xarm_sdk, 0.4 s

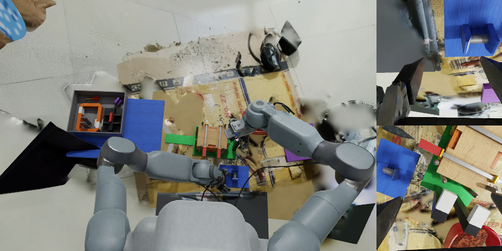R 462 -174 239, -3 15 -99, 90 43 4, 100. L 277 -176 120, 1 -49 -87, 100 1 1, 64. Camera 71 31 1518, 33 1 -95, 6 -100 1
right.set_servo_cartesian([462.0, -173.7, 238.8, 177.7, -8.5, 116.0])
right.set_gripper_position(841)
left.set_servo_cartesian([277.0, -176.0, 119.5, 179.4, 29.6, 90.1])
left.set_gripper_position(534)

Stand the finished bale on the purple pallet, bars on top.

right.set_servo_cartesian([495.0, -118.7, 199.8, 179.6, -11.6, 92.1])
right.set_gripper_position(843)
left.set_servo_cartesian([244.9, -160.3, 117.9, 180.1, 29.4, 89.9])
left.set_gripper_position(536)
